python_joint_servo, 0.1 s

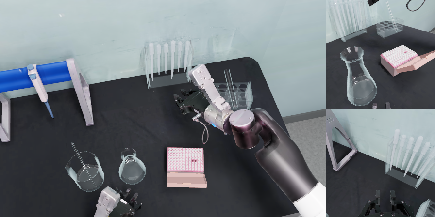R joints 43 45 -41 -91 56 38 1, 612 -160 205, 75 45 -49, 52 -86 1, 20. L joints 1 36 39 -115 -27 27 4, 381 26 67, 66 -57 -49, -66 -75 -1, 17. Camera 88 -24 1103, 48 -7 -88, -15 -99 0
right.servo_j([0.745, 0.781, -0.711, -1.588, 0.979, 0.661, 0.016])
right.gripper.move(0.020)
left.servo_j([0.022, 0.630, 0.677, -2.004, -0.464, 0.477, 0.072])
left.gripper.move(0.017)

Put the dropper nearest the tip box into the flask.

right.servo_j([0.782, 0.653, -0.683, -1.523, 0.957, 0.725, -0.100])
right.gripper.move(0.019)
left.servo_j([0.064, 0.696, 0.629, -2.053, -0.501, 0.461, 0.059])
